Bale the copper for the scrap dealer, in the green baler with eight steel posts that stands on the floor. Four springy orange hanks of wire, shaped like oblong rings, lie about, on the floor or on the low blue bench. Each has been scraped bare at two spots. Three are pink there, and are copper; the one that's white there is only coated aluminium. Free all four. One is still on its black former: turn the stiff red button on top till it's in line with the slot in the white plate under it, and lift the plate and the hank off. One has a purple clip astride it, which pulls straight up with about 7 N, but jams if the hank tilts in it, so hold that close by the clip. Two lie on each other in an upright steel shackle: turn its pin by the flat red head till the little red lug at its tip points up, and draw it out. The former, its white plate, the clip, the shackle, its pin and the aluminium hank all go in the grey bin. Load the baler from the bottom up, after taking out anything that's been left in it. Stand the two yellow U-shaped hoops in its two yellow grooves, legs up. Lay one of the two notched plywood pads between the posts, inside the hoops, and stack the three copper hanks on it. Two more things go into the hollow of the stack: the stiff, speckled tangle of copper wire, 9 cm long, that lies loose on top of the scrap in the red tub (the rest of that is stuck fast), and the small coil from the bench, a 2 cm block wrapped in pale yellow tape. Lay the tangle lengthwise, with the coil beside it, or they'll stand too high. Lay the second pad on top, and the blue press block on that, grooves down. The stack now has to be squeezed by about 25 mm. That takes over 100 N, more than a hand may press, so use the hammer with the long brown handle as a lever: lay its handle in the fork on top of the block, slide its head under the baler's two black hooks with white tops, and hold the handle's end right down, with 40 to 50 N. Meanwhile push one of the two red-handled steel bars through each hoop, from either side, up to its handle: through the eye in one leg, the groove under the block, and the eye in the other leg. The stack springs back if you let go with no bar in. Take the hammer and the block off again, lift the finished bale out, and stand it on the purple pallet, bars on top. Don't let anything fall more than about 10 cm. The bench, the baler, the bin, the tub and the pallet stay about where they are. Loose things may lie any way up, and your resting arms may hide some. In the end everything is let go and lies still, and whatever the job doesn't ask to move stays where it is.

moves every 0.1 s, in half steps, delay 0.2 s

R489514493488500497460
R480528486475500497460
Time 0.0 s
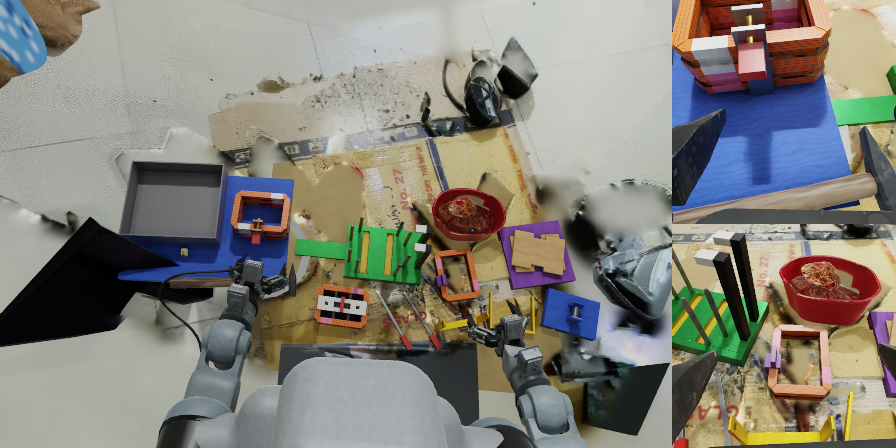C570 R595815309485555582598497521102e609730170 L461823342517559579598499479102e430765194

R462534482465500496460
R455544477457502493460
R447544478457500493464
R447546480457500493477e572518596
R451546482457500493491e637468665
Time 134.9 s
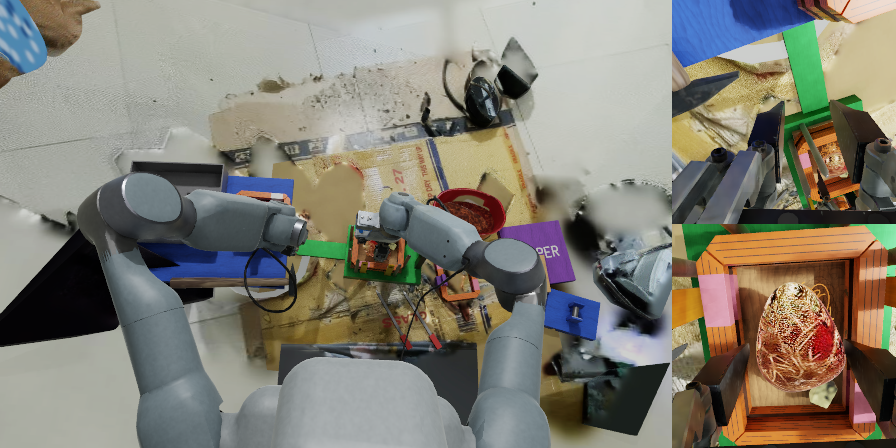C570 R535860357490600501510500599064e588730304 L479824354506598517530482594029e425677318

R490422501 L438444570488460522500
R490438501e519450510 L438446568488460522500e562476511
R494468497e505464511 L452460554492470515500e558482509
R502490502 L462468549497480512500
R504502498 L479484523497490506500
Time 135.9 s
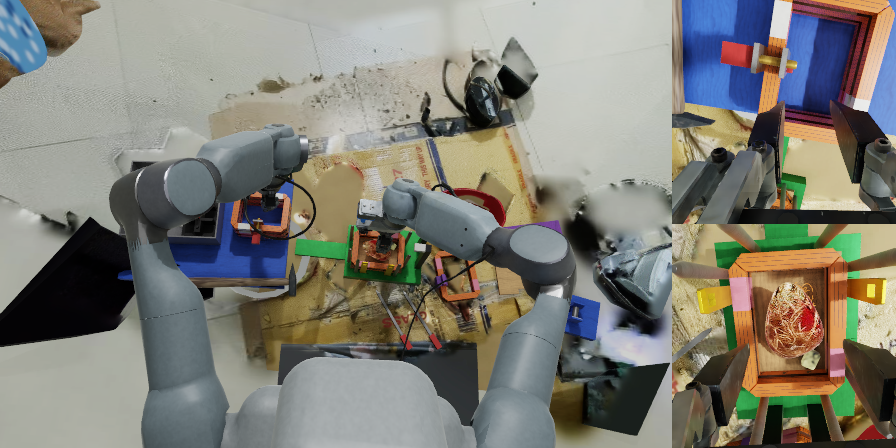C570 R534843358490599501510500599064e595717307 L459808371479598497489501599029e438669320

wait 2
L497502492507488495511
L496504484513478488511
L492504469516468482507
L498504464521460477500e416484468
L499506456521460475500e421484461
L493506455522462479500
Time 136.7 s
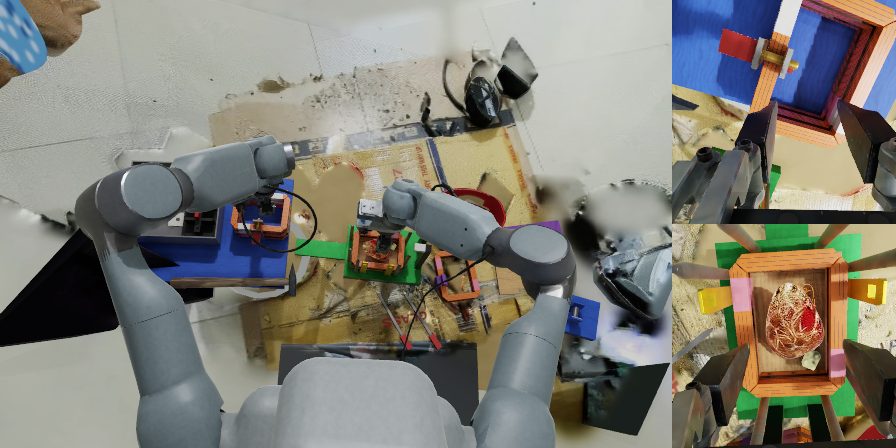C570 R534843357490599501510500599064e595717307 L457809369488599506469491595039e425669316

L491508455519460478500
L500508454519460476500e428508456
L499508456521458475500e436512457
L493506455521460477500
L492510453521460477500
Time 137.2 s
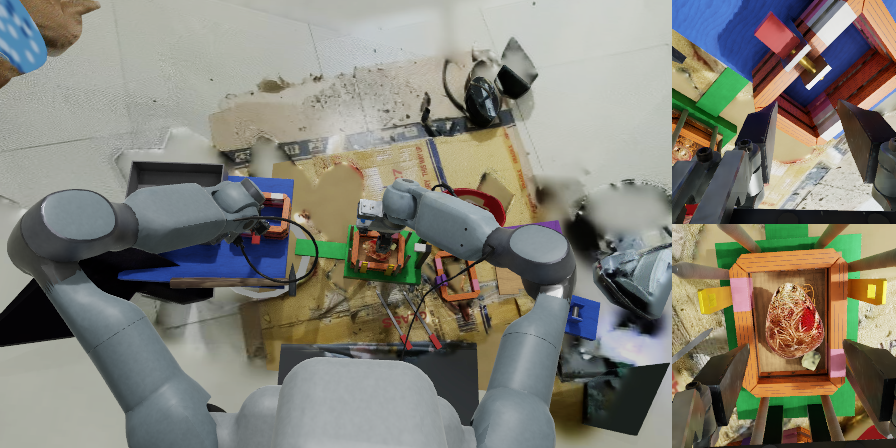C570 R534843358490599501510500599064e595717307 L455811361503596526433483572039e404671305

L498512450519460476500
L498510452519460476500
L497508456521458475500
L497510454519460478500
L497512454517462478500
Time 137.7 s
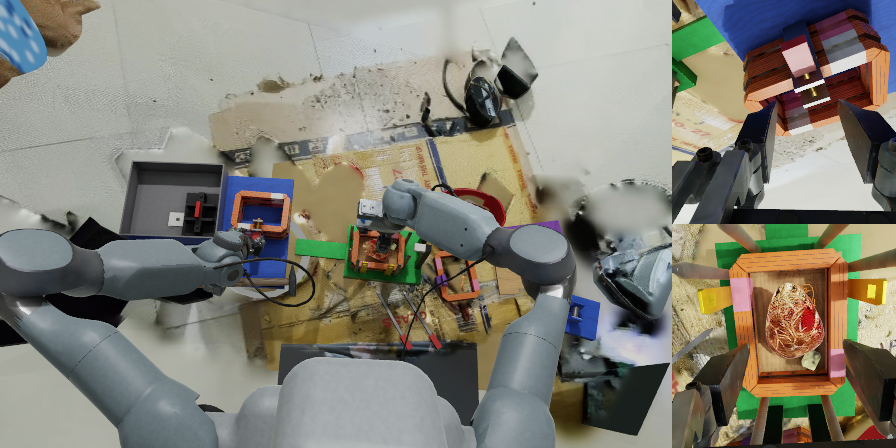C570 R534843358490599501510500599064e595717307 L452812353508586550408488537039e389680293

L500508466514470482500
L499508472509480489500
L501502488505490493500e493522491
L499502492e493510491
hold
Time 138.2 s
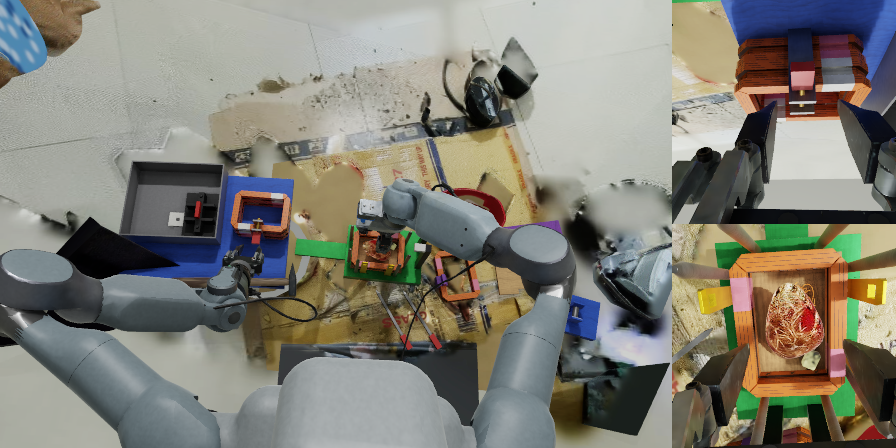C570 R534843358490599501510500599064e595717307 L451814346505577564400499510039e384691290

hold
hold
L504518516
L504538534
L501546540
L499544538
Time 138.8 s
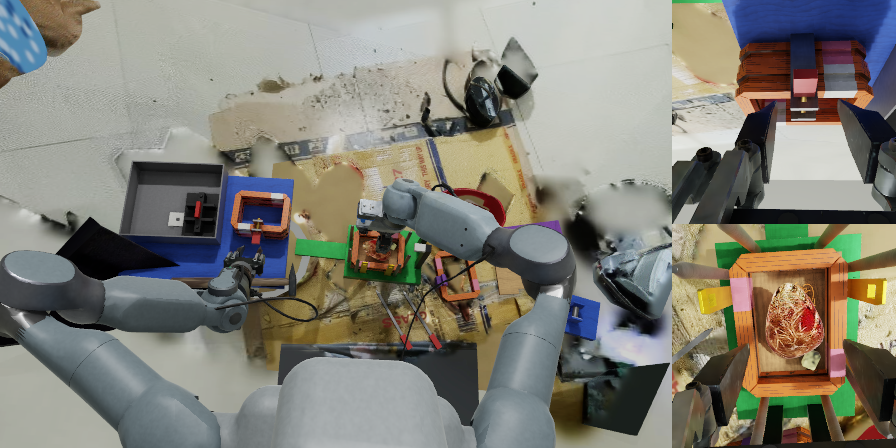C570 R534843358490599501510500599064e595717307 L451815346506577563400500509039e384693290

L499530526
L498516518
L499512512
L501510510
L501506506500500500461e497506494
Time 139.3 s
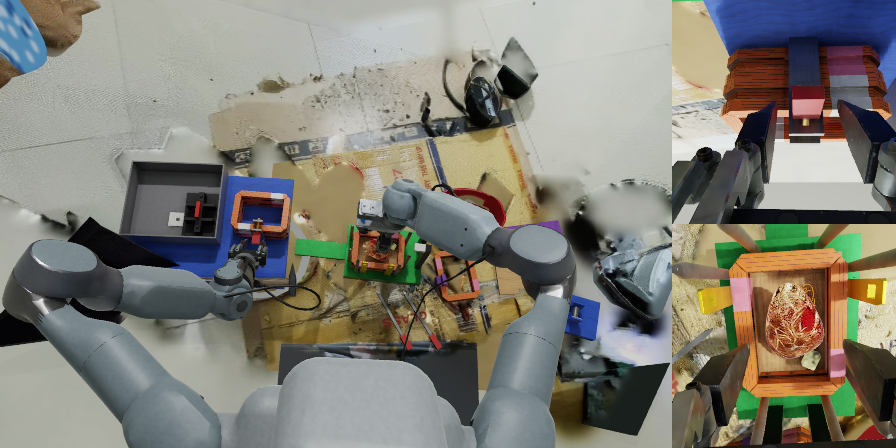C570 R534843358490599501510500599064e595717307 L452824354505577564400500509039e389698295

L500502502500500500461e495504493
L498500500500500500473
L496500500500500500481
L496500500500500500481
L498500500500500500481
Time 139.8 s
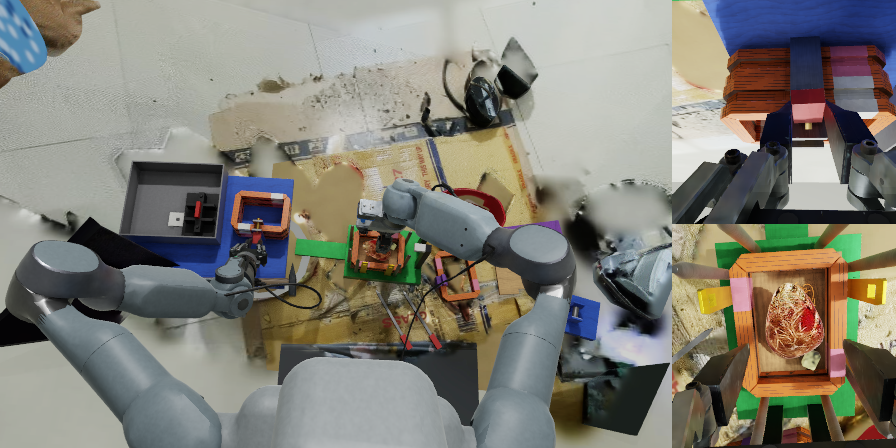C570 R534843358490599501510500599064e595717307 L452825355506577564400500509020e390699295

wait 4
L498500500498500484490
L498500500496500468490
L492502503496498464490
L496500502497498462490
L496502502497498462490
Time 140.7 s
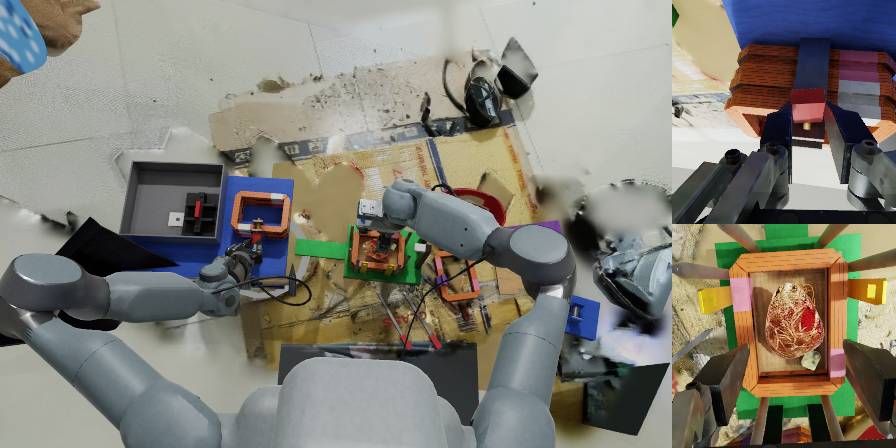C570 R534843358490599501510500599064e595717307 L452825354518576562402516510020e384698289

L496502500498500464490
L496502502498500464490
L494502503496500464490
L494502503496500464490
L494504503498498464490
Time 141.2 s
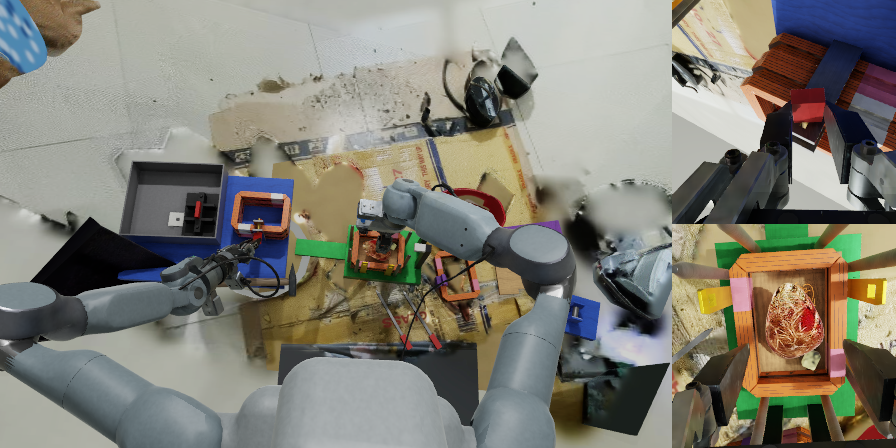C570 R534843358490599501510500599064e595717307 L453825354544567560414550509020e377701278

L494504503498498464490
L496504502498500464490e503536496
L497504504498500464490e508542499
L498504504498500464490
L498504504498500464490
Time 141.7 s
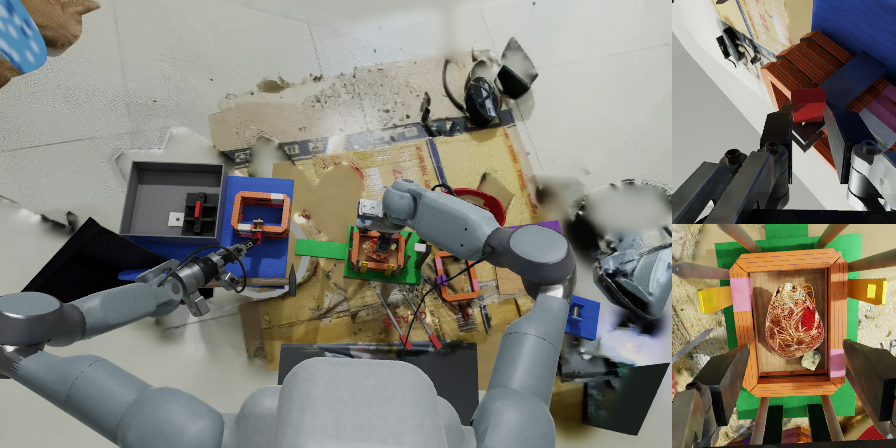C570 R534843358490599501510500599064e595717307 L453825354563551558433574506020e377706275

L496504502498500464490
L496504502498500464490
L498504504498500464490
L498504504498500464490
L498504502498500464490
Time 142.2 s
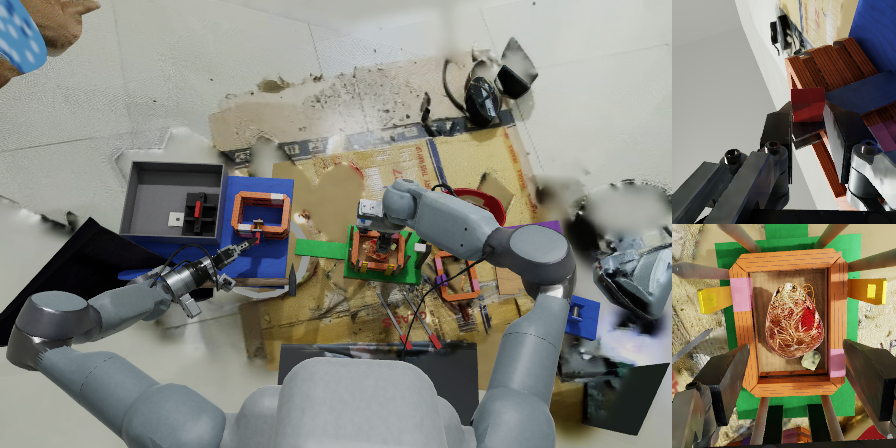C570 R534843358490599501510500599064e595717307 L453824354577528557463593504020e382718279

L496504502498500464490
L497504504498500464490
L496504497500498480490e524552481
L494506487e495520472
L493502477
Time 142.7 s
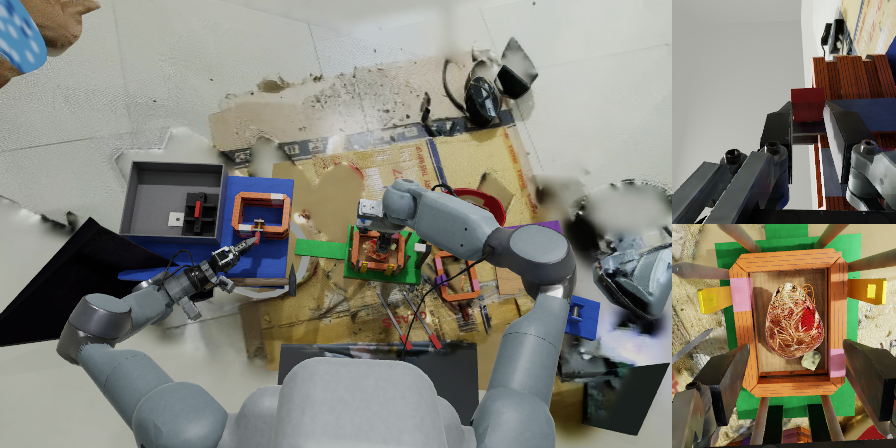C570 R534843358490599501510500599064e595717307 L454824354583501556499600501020e393737281

L499502472
L500502470
L498502470
L499502474e487502473
L500502484e489506473
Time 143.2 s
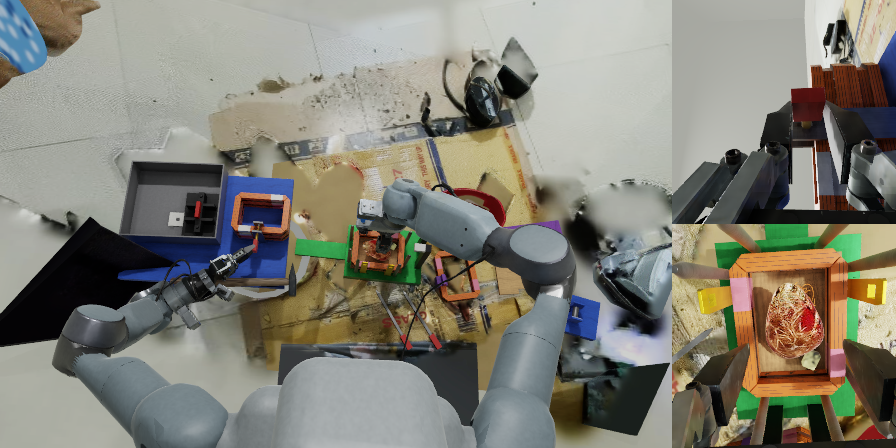C570 R534843358490599501510500599064e595717307 L452824348582500557499600501020e391738276

L501500490
L500500486
L500502484
L500502484
L500500486e491504479
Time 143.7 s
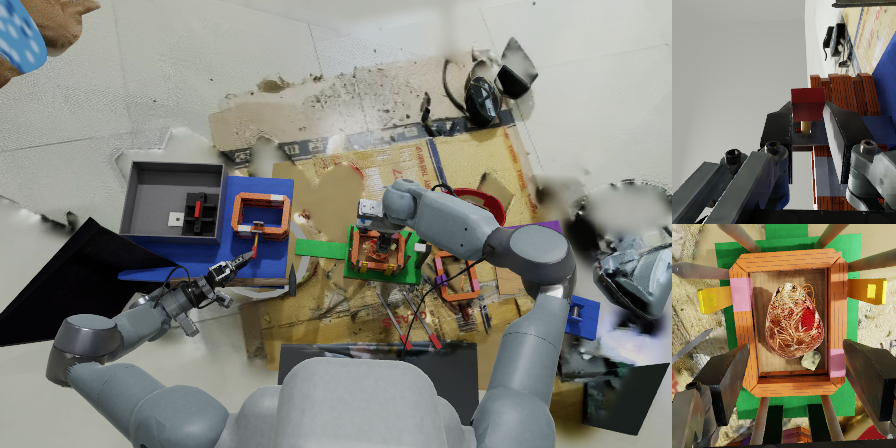C570 R534843358490599501510500599064e595717307 L452824344582500557500600501020e388738272

L503500490e494504481
hold
hold
hold
hold
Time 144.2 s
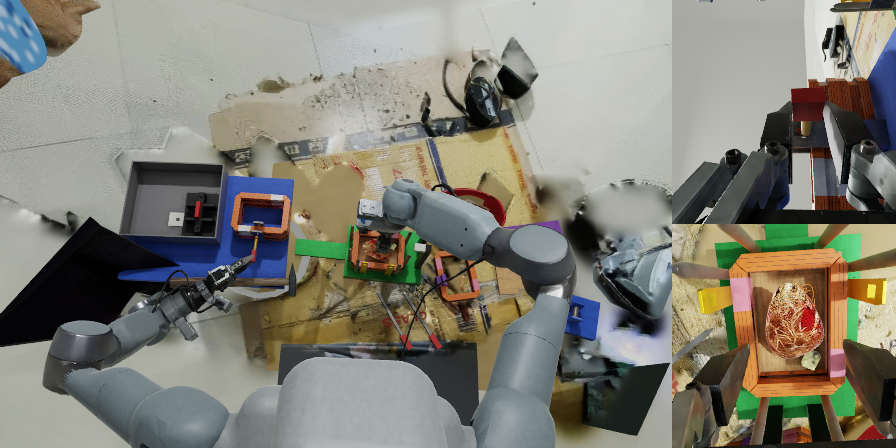C570 R534843358490599501510500599064e595717307 L452825342582500557499600501020e387738269

L490476499496494502490
L476450499492488503490
L442442501485474506490
L427452497479462509490
L424456503475458509490
L433462514475458507490
L446464551477460507490
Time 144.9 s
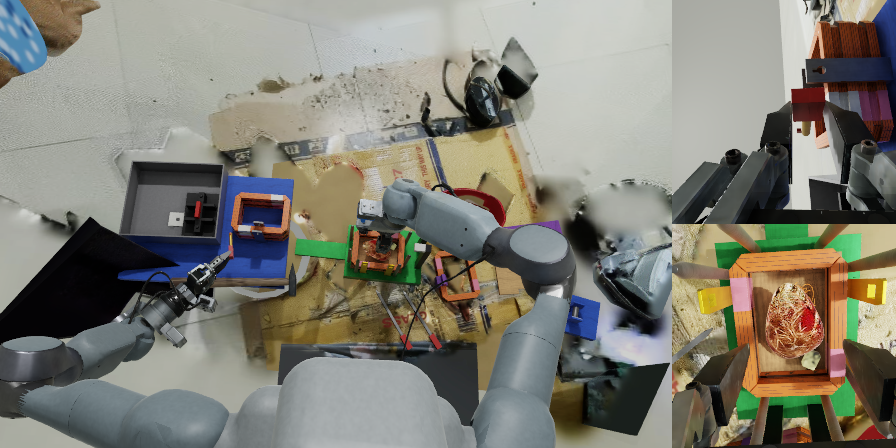C570 R534843358490599501510500599064e595717307 L436816343566516574492599486020e374720260

L453474578477460509490
L460476605479460509490
L465484615479462509490
L464488621481462510490e508522517
L462492623481462510490e514536533
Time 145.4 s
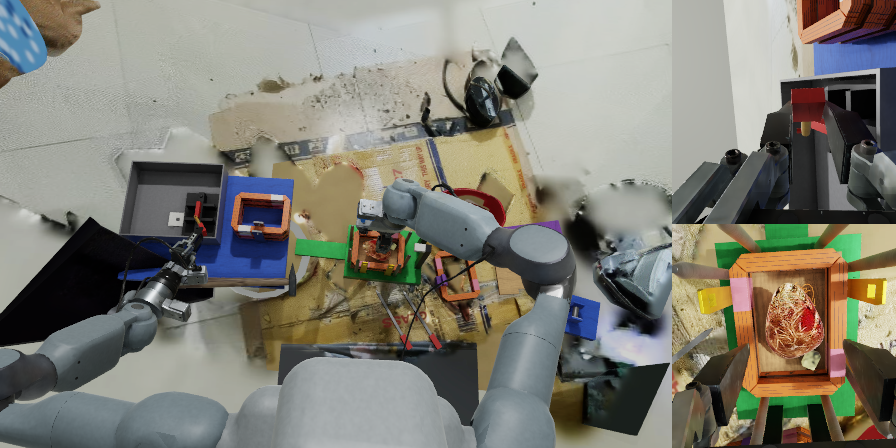C570 R534843358490599501510500599064e595717307 L420813357534539586493592461020e369706252

L455502616479460509490
L443506616479458511490
L432514603479458513490
L422526590477456513490
L412536573477456513490
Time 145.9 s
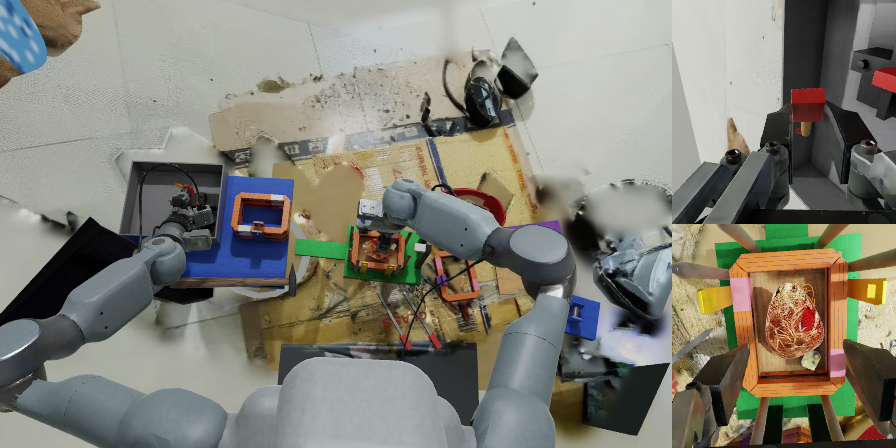C570 R534843358490599501510500599064e595717307 L407817388493561579504579439020e375715266

L409538565479458513490
L421532544483468512490
L439522529489476509490
L461510515495486505490
L483500506
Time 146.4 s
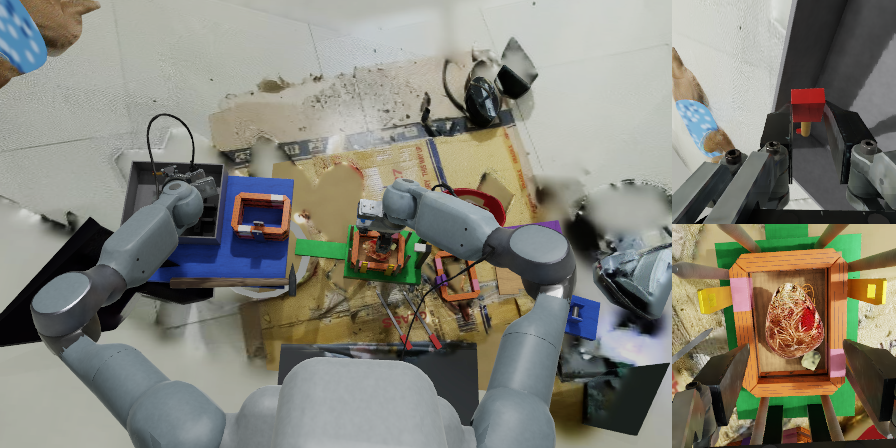C570 R534843358490599501510500599064e595717307 L389826403464572559519567428020e389724285

L492498501
L496500500
L496500500
hold
hold
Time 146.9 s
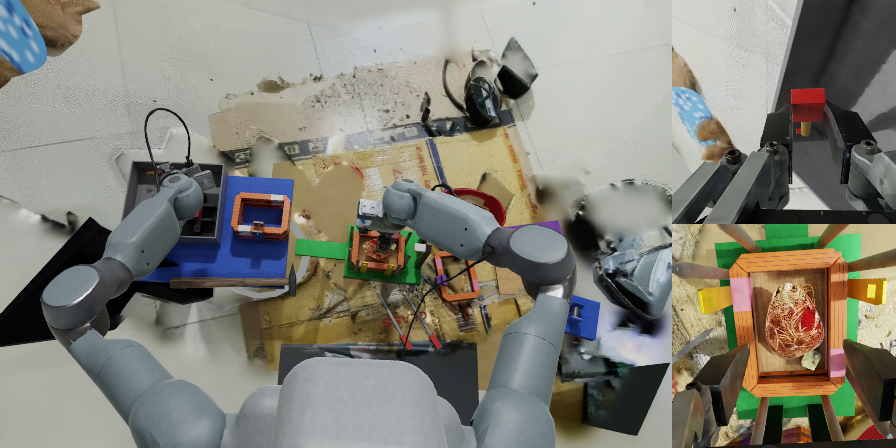C570 R534843358490599501510500599064e595717307 L386827404461573556521567428020e392725288

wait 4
L500522502
L500544502
L500546498
L494534497
L494522501
L496518498
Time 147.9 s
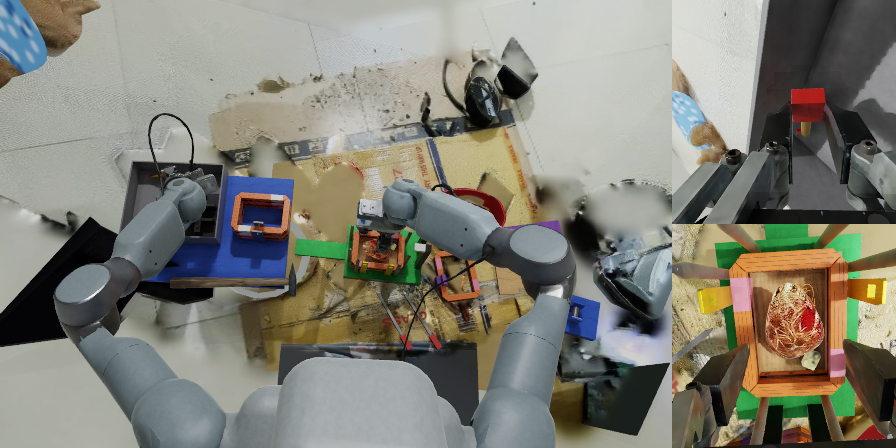C570 R534843358490599501510500599064e595717307 L387834404461573556521566428020e395729290

L496508500
L496502500
hold
hold
hold
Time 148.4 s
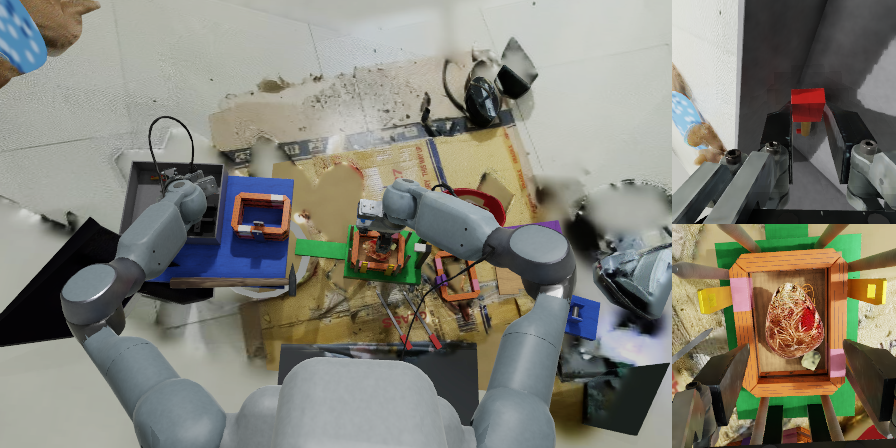C570 R534843358490599501510500599064e595717307 L386837404460573556521566428020e396730290

L500500500500502500516
L500500500500502500516
L498500498498500500513
hold
L498484500
L500470500
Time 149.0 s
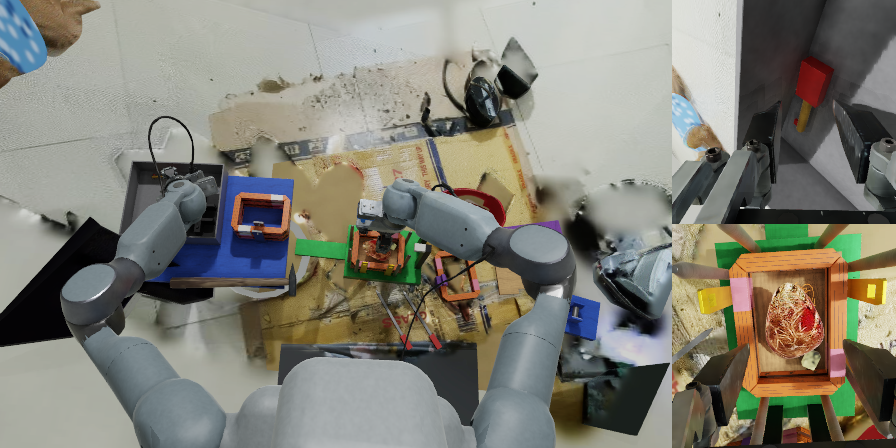C570 R534843358490599501510500599064e595717307 L386837404461573556521566428033e396730290

L500450502
L502442502
L541438493489508495505
L580440482477514491505
L617452482470522487500
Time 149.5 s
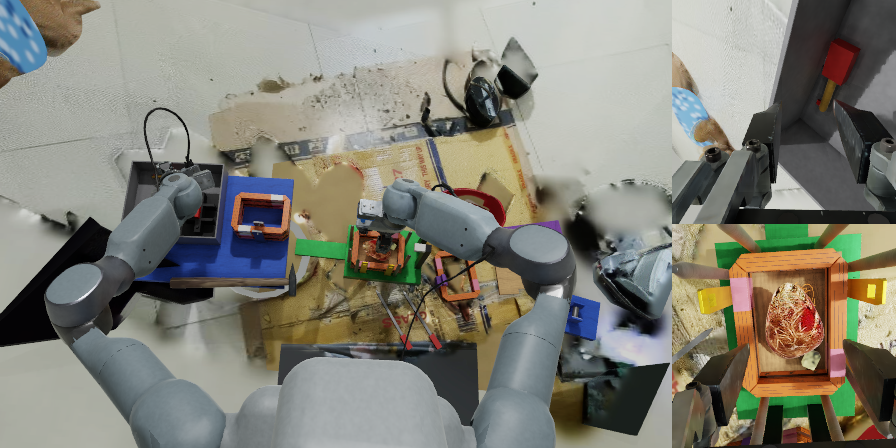C570 R534843358490599501510500599064e595717307 L385828404461573555521566428034e392725289

L628470477466524486500
L634482472462524484500
L632480474462524484500
L622478477462524486500
L618480476462522486500
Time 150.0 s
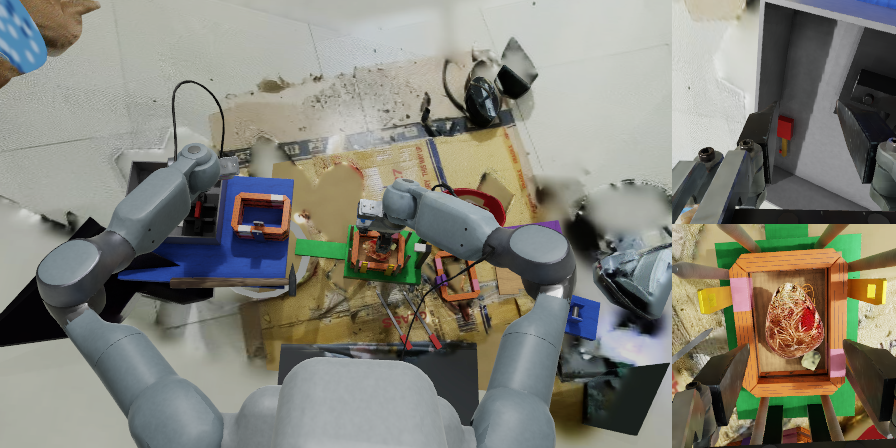C570 R534843358490599501510500599064e595717307 L417820395481593532512535407038e395713298

L616482476464520486500
L612484477464520486500e581502551
L581488484473514491500
L556490493483508494500
L520496496492504497500
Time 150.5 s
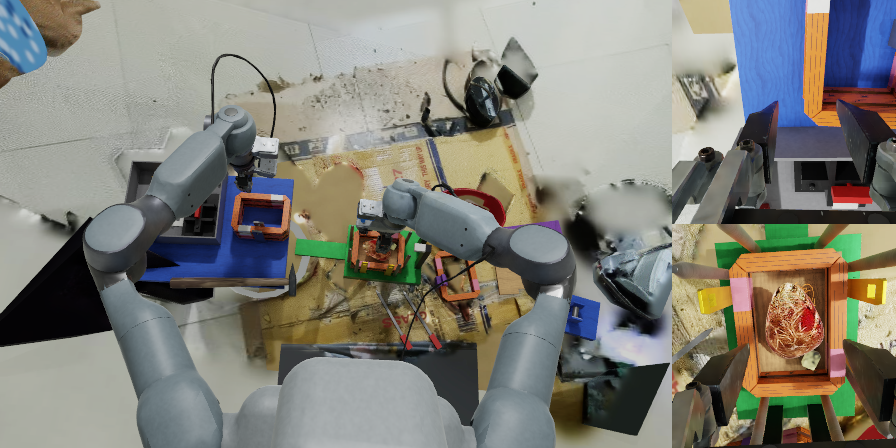C570 R534843358490599501510500599064e595717307 L450816387498600500493500400038e412709312

L502498502
L494498501
L496498500
hold
hold
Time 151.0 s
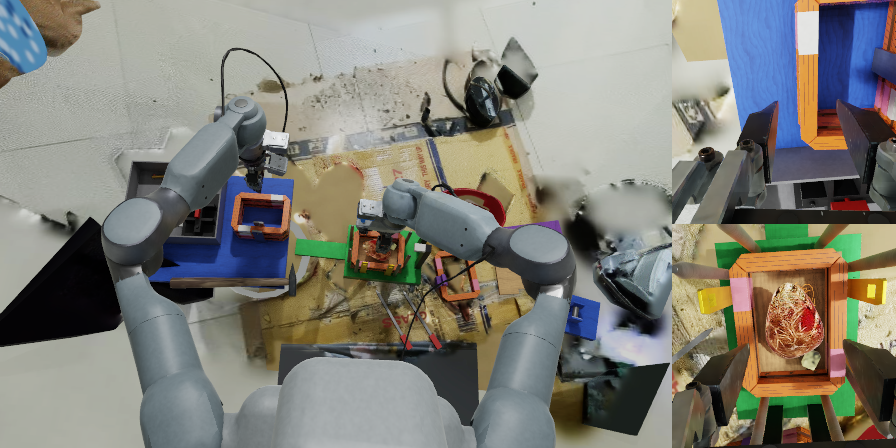C570 R534843358490599501510500599064e595717307 L455815387500600495490495401038e418710314

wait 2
L500520496
L501542492500496500500
L503560488
L505564487
L503556492
L501548494
L500532498
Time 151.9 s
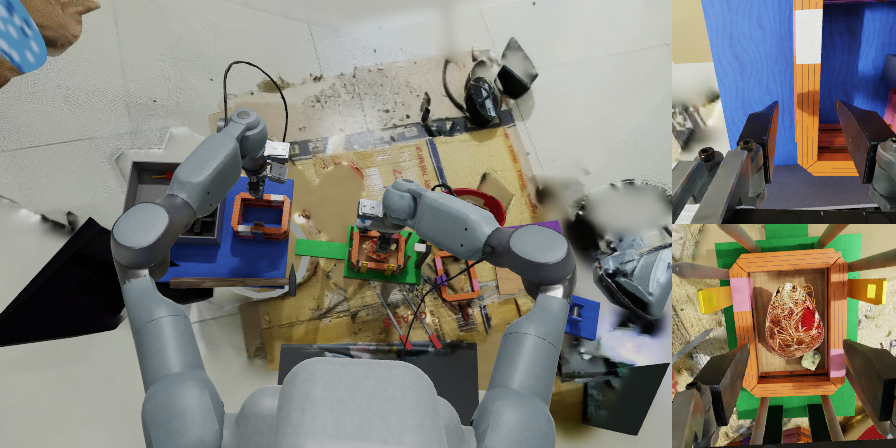C570 R534843358490599501510500599064e595717307 L454826385500600495492495400038e420715314

L500522498
L502516500
L504516498
L504510498500500500462e509498505
L502504500500500500462e507494505
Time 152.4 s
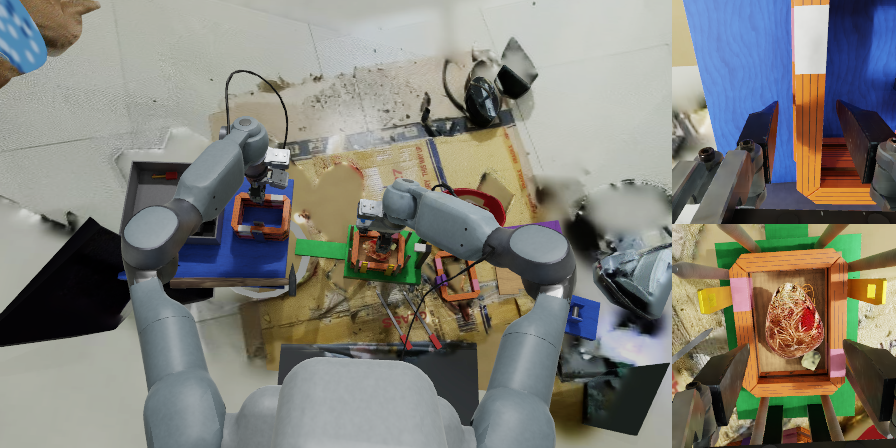C570 R534843358490599501510500599064e595717307 L454832385500600495492495400038e422719314

L500500502500500502474
L502500502500500502485
L502500502500500500485
L502500500500500500485
L500488500
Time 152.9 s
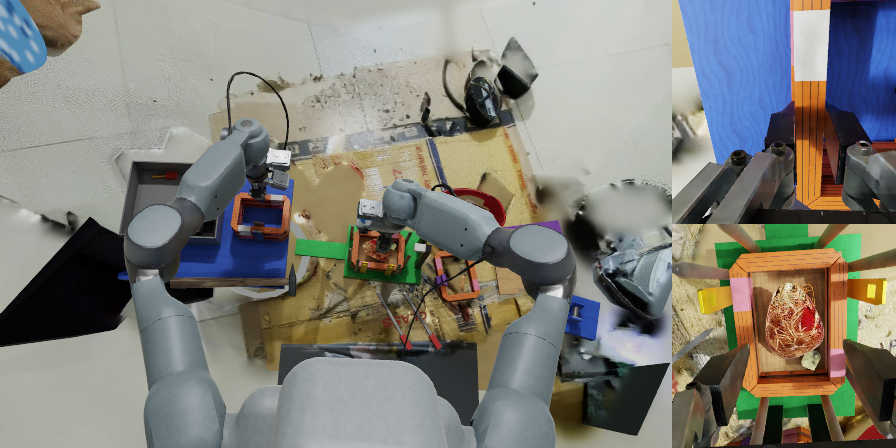C570 R534843358490599501510500599064e595717307 L454833384500600495492495400016e423718314

L502474500
L502458502
L504450502
L504440502
L504436502
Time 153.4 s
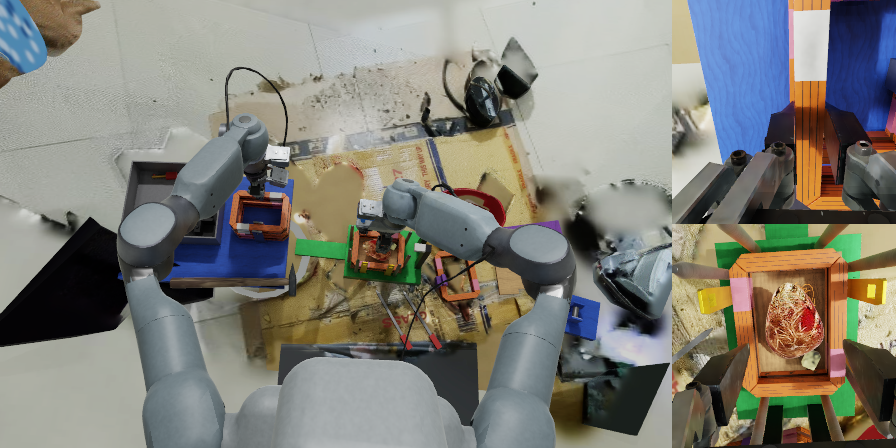C570 R534843358490599501510500599064e595717307 L454829384500600494493494400016e421716314

L502446502
L504460502
L504480500
L502492500
hold
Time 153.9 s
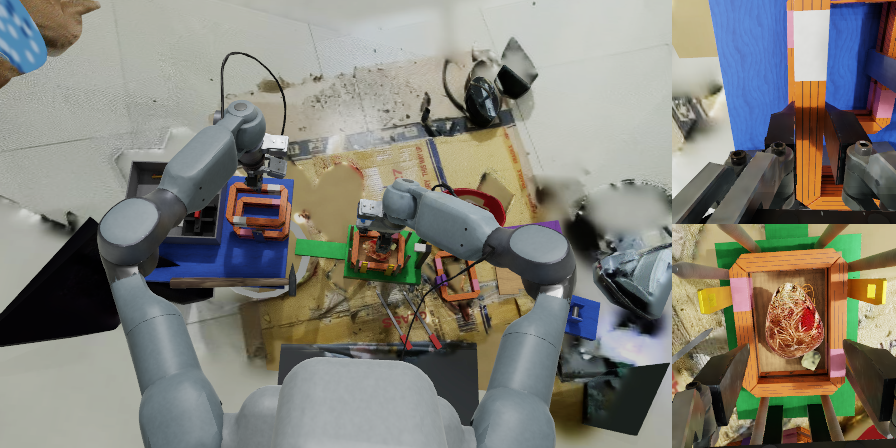C570 R534843358490599501510500599064e595717307 L454816384500600494493494400016e416709314

hold
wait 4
L488480499500510500490
L473462497500520500490
L449462498502536500490
L435472494502548498490
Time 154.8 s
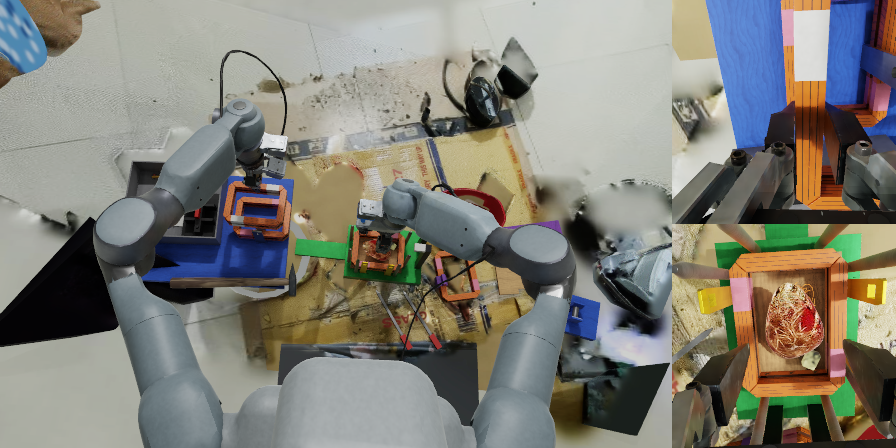C570 R534843358490599501510500599064e595717307 L454814384500600494489494401016e415707314

L426482489500550498490
L426486491502552498490e461468476
L428494490502552498490e465472478
L424498491500552500490
L426506491500550498490
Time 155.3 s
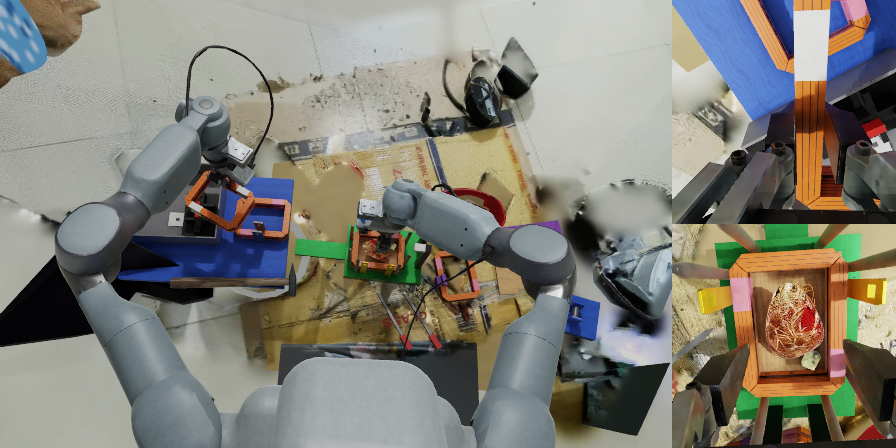C570 R534843358490599501510500599064e595717307 L435806382499600496445496417016e403700308

L429512492502550498490
L423520493502550498490
L426524491500550498490
L422532489504548502490
L451520492500528500490
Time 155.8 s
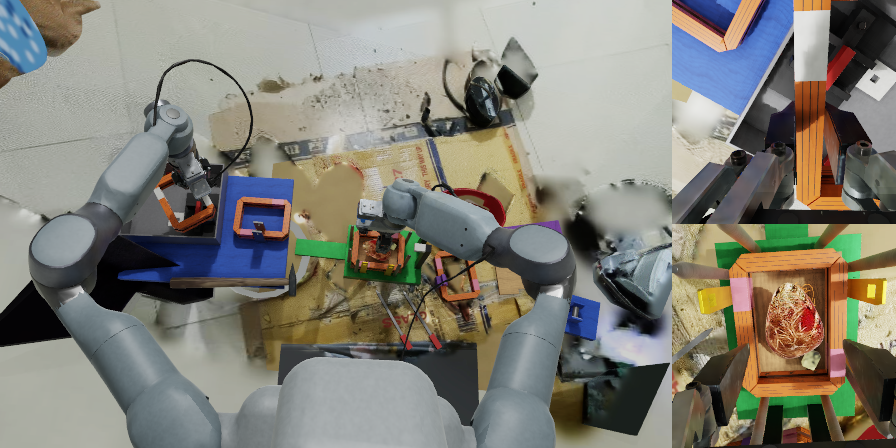C570 R534843358490599501510500599064e595717307 L416809381500600498412499453016e398696303

L428520488498540502490e668364595
L388526489499550506490e653428580
L350526490501560508490e593484549
L359512497501554508490e547512525
L401512494498544504490e520526512
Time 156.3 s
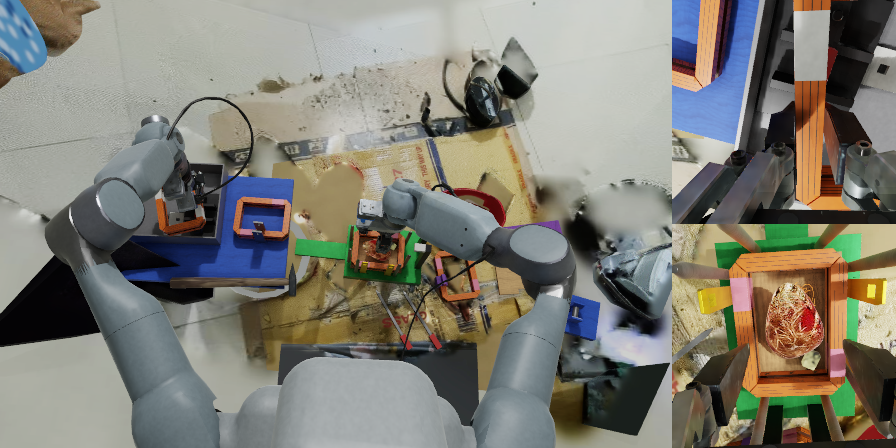C570 R534843358490599501510500599064e595717307 L413819378504600499403503477016e412681313

L451510494498520504490
L490504501
L502500504
hold
hold
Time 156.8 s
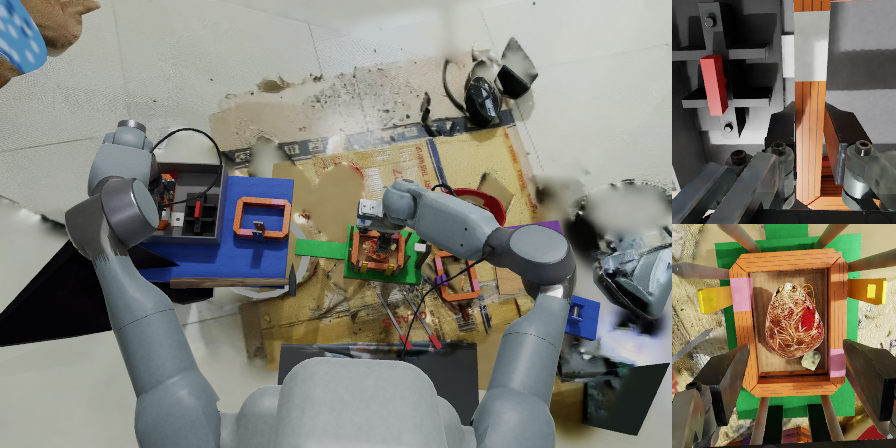C570 R534843358490599501510500599064e595717307 L393822378500600499400500504016e417685316

hold
L502524502
L502548500
L503564496
L502566498498500500490
L502552502
L500536502
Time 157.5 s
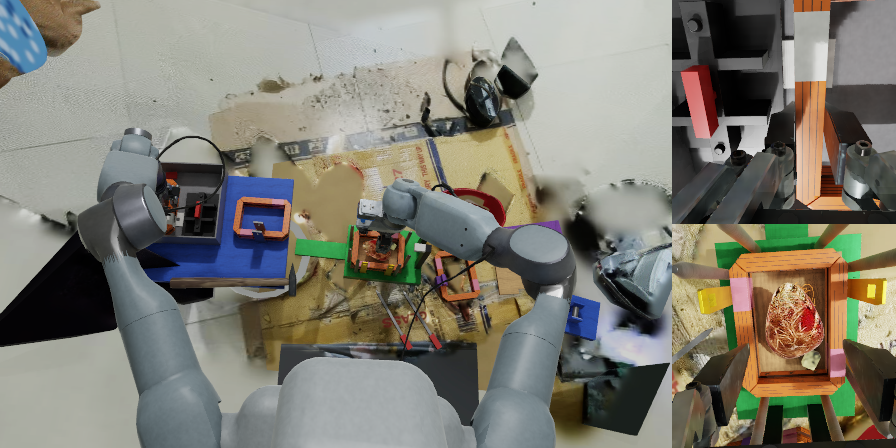C570 R534843358490599501510500599064e595717307 L394830377500600499400500504016e418691317

L498522504
L500518502
L502510502
hold
hold
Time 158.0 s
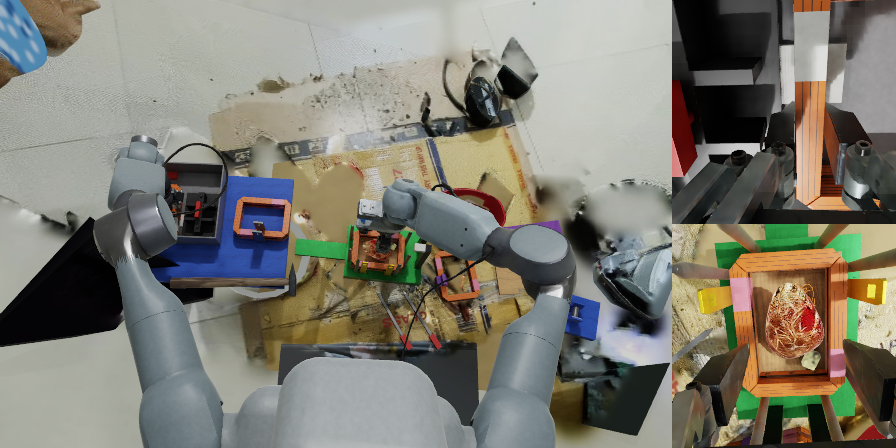C570 R534843358490599501510500599064e595717307 L394839378499600498400499504016e420701317

hold
hold
R505468505 L502500500500500500514
R510438513 L502500500500500500508
R528420547 L502500500500500500506
R543418569
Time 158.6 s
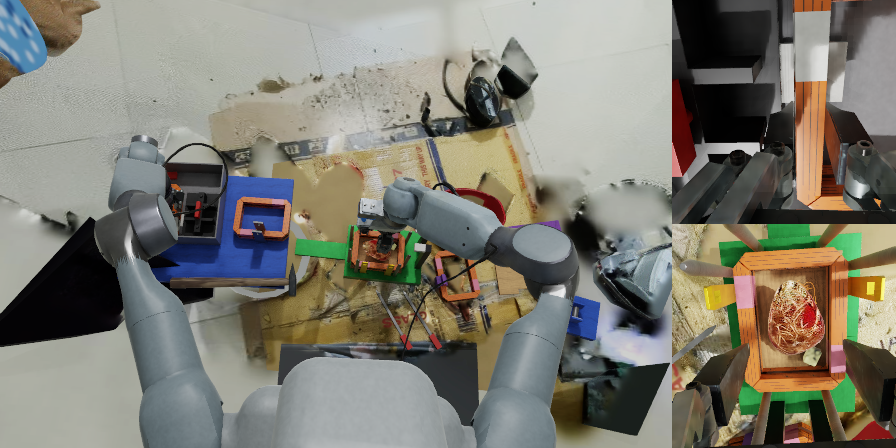C570 R535839358490599500510501599064e596715307 L394839378499600498400499504020e420701317

R556412582e501430512 L500482498
R558408578e499430510 L500466498
R541426560 L496442500
R527446541 L496428497
R512476517 L521424508502502500515
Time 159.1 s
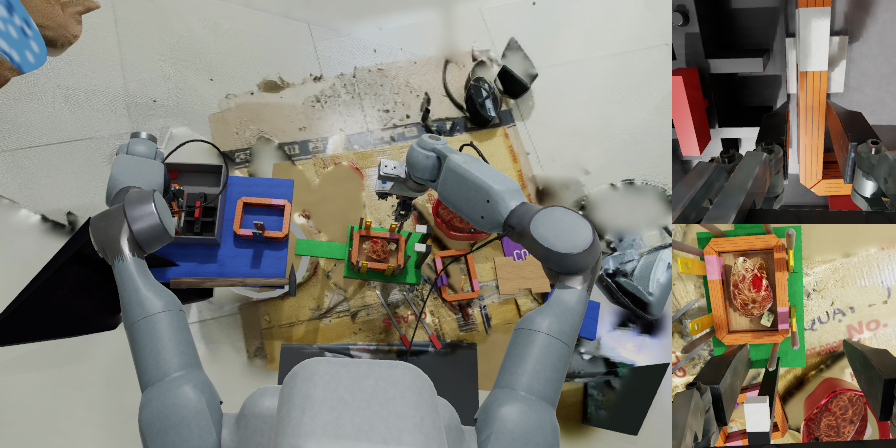C570 R545818373489599501510501599064e597700309 L395834378500600499400500505023e420695317

R505492507 L544428517504502500515
L583460500512504499510
Re493484505 L603486482518504498500
Re491482505 L619508450513504494500
L615508450514506496500
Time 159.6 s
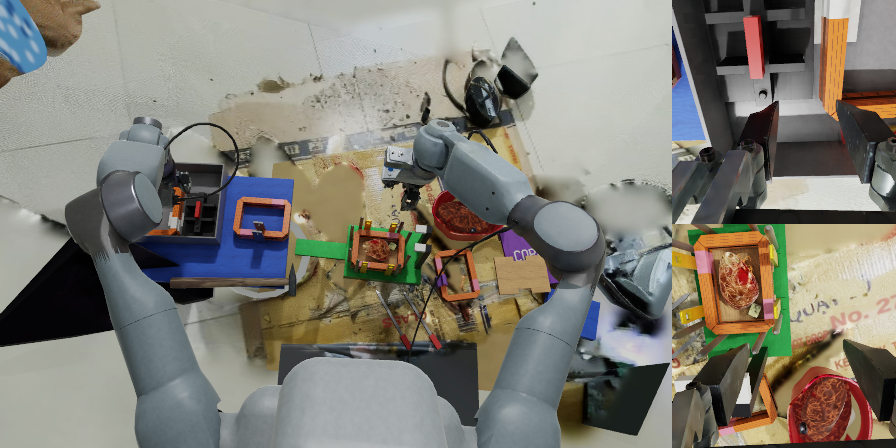C570 R548813377489599501511500599064e597697309 L405818383499600508400498506037e420677316

L609514467510506497500
L605520483506504497500e513502507
L576518495e507512507
L556516495502502498500
Re493486505 L524508499
